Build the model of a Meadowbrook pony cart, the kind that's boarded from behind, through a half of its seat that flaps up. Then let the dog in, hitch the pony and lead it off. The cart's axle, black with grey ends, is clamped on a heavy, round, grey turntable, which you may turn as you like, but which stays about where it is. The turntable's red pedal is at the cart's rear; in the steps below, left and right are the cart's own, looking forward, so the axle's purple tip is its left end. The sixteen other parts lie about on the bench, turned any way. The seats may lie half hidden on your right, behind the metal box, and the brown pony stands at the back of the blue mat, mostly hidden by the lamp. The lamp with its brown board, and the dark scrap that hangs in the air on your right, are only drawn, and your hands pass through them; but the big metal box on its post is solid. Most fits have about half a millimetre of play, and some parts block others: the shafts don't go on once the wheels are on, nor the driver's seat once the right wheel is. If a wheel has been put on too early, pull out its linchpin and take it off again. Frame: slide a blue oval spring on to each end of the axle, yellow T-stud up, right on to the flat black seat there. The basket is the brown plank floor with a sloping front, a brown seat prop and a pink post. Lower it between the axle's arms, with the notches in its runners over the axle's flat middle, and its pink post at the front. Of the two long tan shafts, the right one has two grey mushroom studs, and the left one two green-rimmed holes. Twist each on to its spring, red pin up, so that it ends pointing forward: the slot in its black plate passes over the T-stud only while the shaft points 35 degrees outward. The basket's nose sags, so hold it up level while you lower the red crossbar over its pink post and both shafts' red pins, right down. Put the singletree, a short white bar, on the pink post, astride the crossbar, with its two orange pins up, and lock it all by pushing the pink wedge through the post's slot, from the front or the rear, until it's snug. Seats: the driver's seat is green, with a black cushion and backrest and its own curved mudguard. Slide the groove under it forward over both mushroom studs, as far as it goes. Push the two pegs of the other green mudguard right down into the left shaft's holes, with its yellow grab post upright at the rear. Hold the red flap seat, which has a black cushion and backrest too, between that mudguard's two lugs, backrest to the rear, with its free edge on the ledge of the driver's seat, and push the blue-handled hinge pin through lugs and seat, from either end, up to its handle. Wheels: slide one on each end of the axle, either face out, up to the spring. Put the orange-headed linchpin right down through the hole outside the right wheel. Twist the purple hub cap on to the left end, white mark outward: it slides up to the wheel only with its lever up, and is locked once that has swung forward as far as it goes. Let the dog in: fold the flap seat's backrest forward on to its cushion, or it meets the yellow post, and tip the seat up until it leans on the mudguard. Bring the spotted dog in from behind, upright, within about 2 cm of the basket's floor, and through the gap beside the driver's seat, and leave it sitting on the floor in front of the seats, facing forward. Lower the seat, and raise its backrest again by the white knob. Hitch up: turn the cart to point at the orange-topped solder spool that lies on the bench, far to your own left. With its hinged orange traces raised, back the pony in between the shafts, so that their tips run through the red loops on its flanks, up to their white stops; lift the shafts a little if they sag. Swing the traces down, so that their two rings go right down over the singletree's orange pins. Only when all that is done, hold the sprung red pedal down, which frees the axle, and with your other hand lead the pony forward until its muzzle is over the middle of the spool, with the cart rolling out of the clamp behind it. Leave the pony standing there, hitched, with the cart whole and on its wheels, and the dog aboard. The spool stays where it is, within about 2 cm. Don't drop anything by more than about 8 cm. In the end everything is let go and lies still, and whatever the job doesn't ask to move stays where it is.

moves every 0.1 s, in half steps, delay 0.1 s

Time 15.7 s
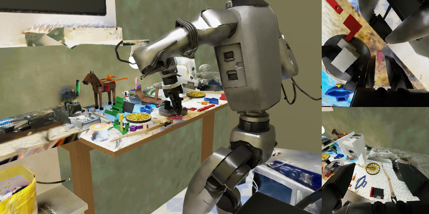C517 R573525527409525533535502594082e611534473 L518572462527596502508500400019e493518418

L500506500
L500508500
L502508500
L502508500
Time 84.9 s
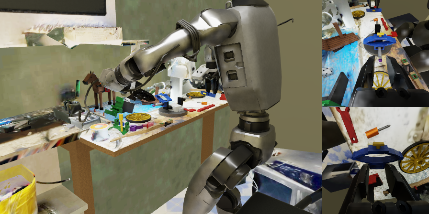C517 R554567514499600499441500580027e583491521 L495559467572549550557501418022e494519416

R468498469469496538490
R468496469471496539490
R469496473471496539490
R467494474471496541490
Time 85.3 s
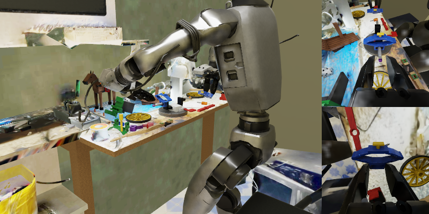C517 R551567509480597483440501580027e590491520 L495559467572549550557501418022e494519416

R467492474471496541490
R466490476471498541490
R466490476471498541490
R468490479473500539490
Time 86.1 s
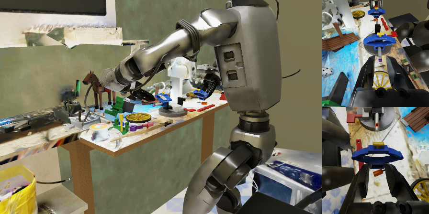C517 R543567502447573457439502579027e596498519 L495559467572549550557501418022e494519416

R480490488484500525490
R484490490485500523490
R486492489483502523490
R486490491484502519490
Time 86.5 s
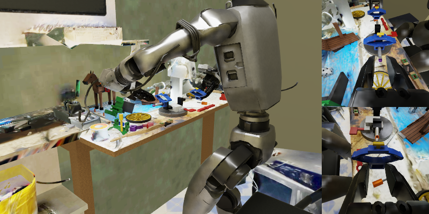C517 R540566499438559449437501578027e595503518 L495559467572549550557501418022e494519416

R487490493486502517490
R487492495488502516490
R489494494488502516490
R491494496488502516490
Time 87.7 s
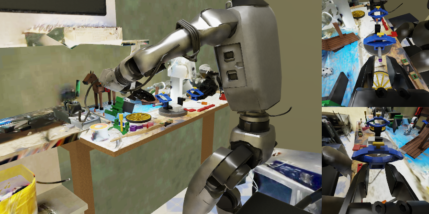C517 R535565494427532440436501577027e593516515 L495559467572549550557501418022e494519416

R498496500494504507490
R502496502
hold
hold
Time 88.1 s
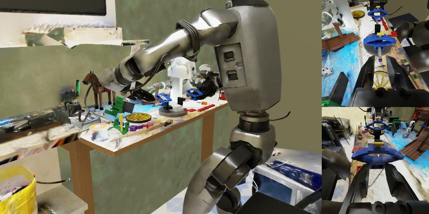C517 R534565494426529440437500578027e593517514 L495559467572549550557501418022e494519416

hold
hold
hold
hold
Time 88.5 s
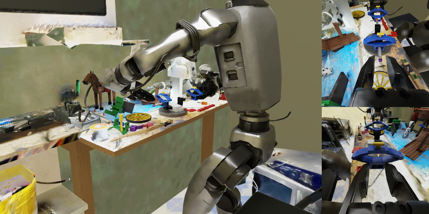C517 R534565494425529440438501578027e593517514 L495559467572549550557501418022e494519416

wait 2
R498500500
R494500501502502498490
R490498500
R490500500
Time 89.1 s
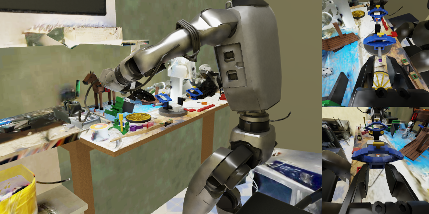C517 R534564494425528441438501579027e593517514 L495559467572549550557501418022e494519416

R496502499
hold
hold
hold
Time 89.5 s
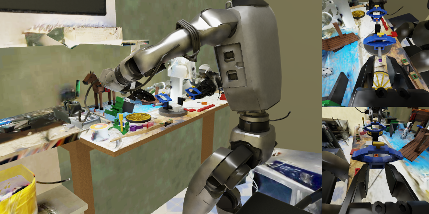C517 R533564495424529441439501579027e593517514 L495559467572549550557501418022e494519416

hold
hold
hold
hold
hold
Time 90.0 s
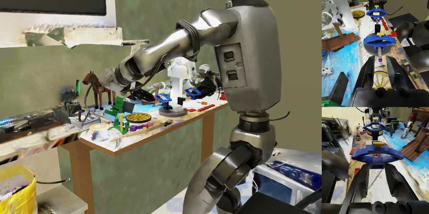C517 R533564495425529441439500579027e592517514 L495559467572549550557501418022e494519416

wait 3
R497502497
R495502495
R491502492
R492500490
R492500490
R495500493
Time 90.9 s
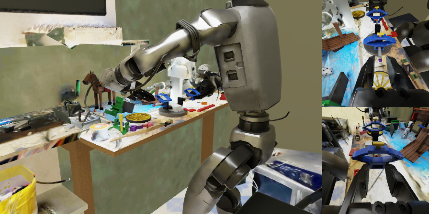C517 R532565493425530441439500579027e592517514 L495559467572549550557501418022e494519416

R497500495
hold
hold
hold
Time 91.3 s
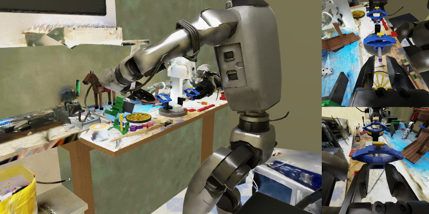C517 R531565493425530441439500579027e592517514 L495559467572549550557501418022e494519416

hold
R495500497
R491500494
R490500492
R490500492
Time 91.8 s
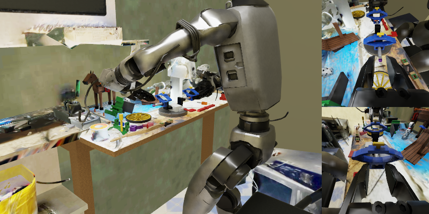C517 R530565493425530441439500579027e591517514 L495559467572549550557501418022e494519416

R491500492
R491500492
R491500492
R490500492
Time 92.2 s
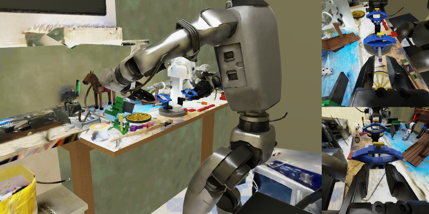C517 R529565491425530441439500579027e590517514 L495559467572549550557501418022e494519416

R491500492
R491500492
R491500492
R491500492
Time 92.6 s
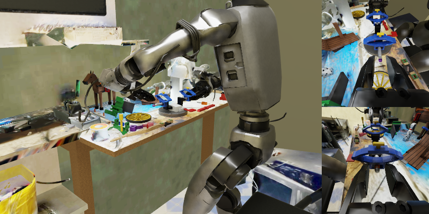C517 R527565490425530441439500579027e590518514 L495559467572549550557501418022e494519416

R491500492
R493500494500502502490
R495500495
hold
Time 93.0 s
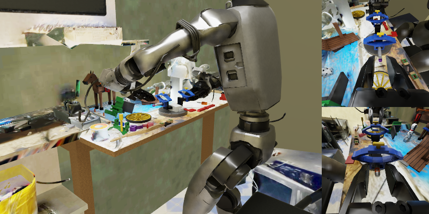C517 R526565489424530442439500579027e589518514 L495559467572549550557501418022e494519416

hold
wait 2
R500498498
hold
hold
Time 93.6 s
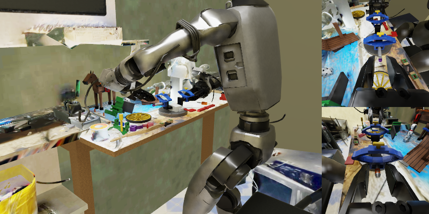C517 R526565489424529442439500579027e589518514 L495559467572549550557501418022e494519416

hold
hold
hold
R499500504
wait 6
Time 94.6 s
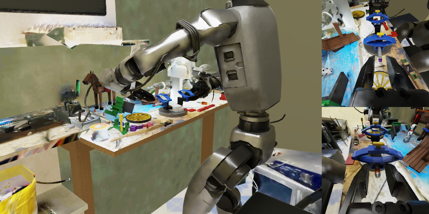C517 R526565489424529442439500579027e589518514 L495559467572549550557501418022e494519416

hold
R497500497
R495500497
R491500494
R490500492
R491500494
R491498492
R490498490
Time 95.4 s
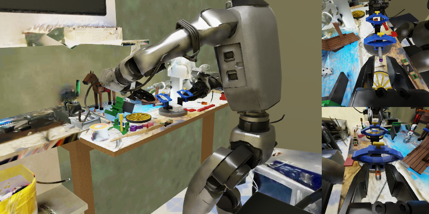C517 R524565488424529442440500580027e588519514 L495559467572549550557501418022e494519416

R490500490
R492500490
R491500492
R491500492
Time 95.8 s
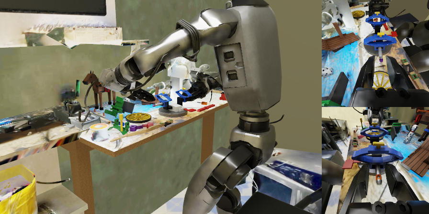C517 R523565487424529442440500580027e587519514 L495559467572549550557501418022e494519416

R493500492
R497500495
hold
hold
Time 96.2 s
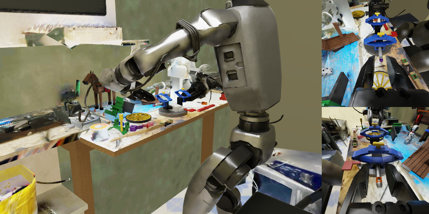C517 R522565487424529442440500580027e587519514 L495559467572549550557501418022e494519416

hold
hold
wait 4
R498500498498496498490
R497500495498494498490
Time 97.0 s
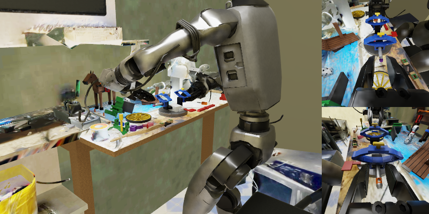C517 R522565487424529442439500579027e587519514 L495559467572549550557501418022e494519416

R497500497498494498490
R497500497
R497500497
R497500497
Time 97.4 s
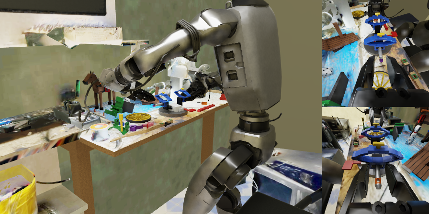C517 R522565487426530440437500578027e586519514 L495559467572549550557501418022e494519416

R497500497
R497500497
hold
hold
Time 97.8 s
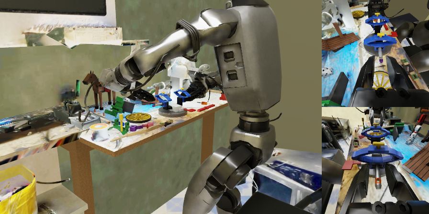C517 R522565486426530440437500578027e586519514 L495559467572549550557501418022e494519416

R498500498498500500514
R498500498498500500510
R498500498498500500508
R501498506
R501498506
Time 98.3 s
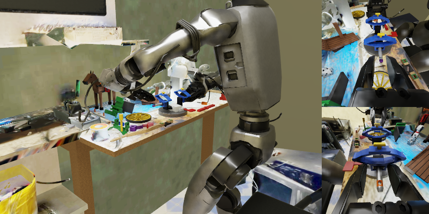C517 R522565485426530439436501577037e586519514 L495559467572549550557501418022e494519416

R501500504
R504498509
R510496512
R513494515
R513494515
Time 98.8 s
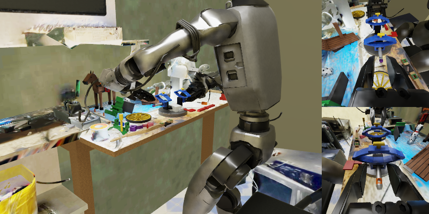C517 R523565487427530439437501577037e586519514 L495559467572549550557501418022e494519416

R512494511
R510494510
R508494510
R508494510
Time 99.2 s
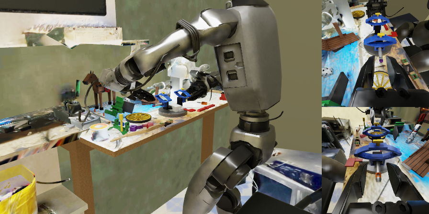C517 R524564488427530439436501577037e587518515 L495559467572549550557501418022e494519416

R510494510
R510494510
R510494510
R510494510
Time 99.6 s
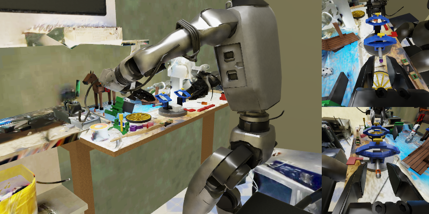C517 R526564489427530439436501577037e588517515 L495559467572549550557501418022e494519416

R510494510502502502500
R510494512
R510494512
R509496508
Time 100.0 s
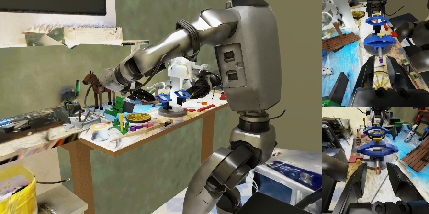C517 R527563490427530439436501577037e589517515 L495559467572549550557501418022e494519416

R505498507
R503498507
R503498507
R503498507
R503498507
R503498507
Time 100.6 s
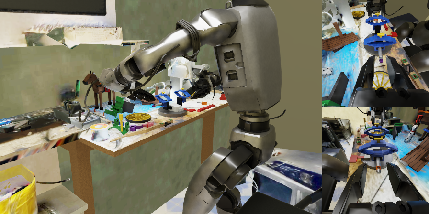C517 R528563490427530439436501577037e590516515 L495559467572549550557501418022e494519416

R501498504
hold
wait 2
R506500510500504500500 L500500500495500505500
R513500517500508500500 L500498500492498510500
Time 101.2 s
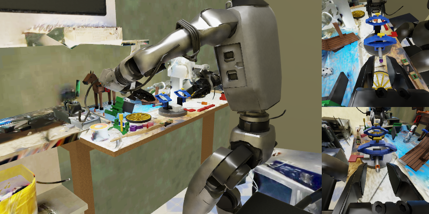C517 R528563491426530440437500578037e591516515 L495559467571549550557501418022e494518416

R514500519500510500500 L502500498489498512500
R512500519500510500500 L506500499492498510500
R511500517500510500500 L506500501492498510500
R511498517500510500500 L504500501494498511500
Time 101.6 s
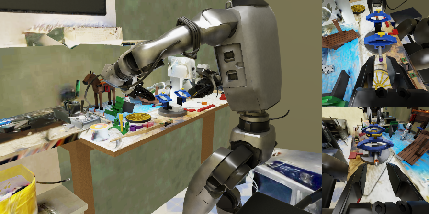C517 R531563493423530443441501580037e592515515 L495559466567556548558500419022e493515413

R509498514500508500500 L504500501494500507500
R506498511500506502500 L504500501494500507500
R506500510500506502500 L502500502494500507500
R508502512500506500500 L502500500494498507500
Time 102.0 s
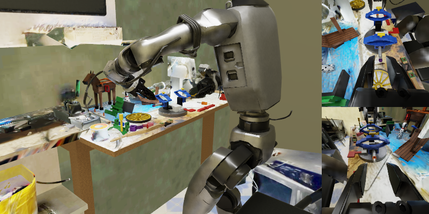C517 R532563496421530447444501583037e594515515 L495559467564562547559500419022e493513411

R508502510500506500500 L502500500497498505500
R508500512500506498500 L500500498497498505500
R506500510500506498500 L502500500497500505500
R506500510 L500500500497500505500
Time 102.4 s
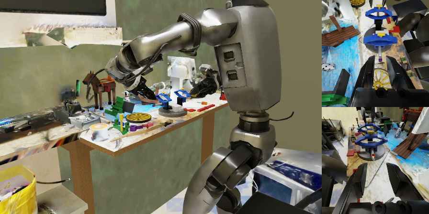C517 R534562498419530449447501585037e595515514 L496559466561564546560500420022e493512410

R505502505500504500500 L500500500497500505500
R507502508 L500500500497498505500
R506502510502506500500 L500498500497498505500
R506502510
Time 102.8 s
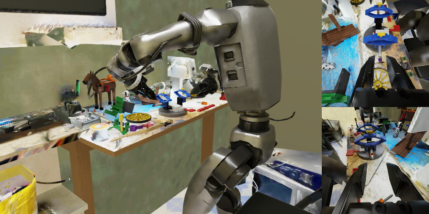C517 R534563498418530451449501586037e596514514 L496559466559567545560501420022e493510410

R507502508 L500500502497500505500
R507502506500504500500 L500500502497500505500
R507502508 L500500500497500505500
R506502510500506498500 L500500500497498505500
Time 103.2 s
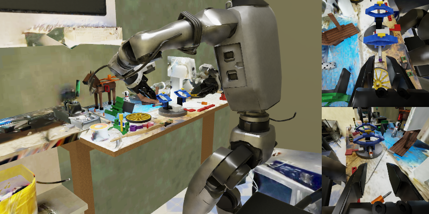C517 R535563499417529452451501587037e597514514 L496559467558569544561501420022e493510410

R506502510
R505502505
hold
hold
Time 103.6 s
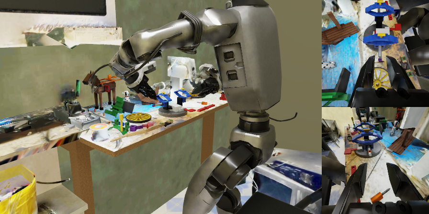C517 R536563500416530454452501588037e597514514 L496559467556570544561501421022e493509409

hold
L502504502
L505510503
L507516504
